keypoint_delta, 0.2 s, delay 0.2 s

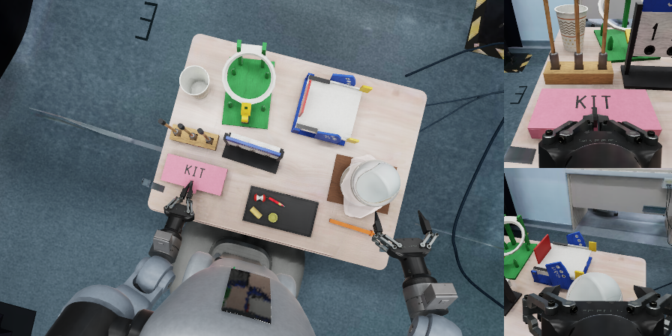R 354 862 -65, -2 57 82, 100 1 1, 103. L -193 1095 -4, 21 57 79, 97 0 -25, 7. Camera 1138, 0 100 5, 100 0 0

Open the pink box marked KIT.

L507459526484543464497543461
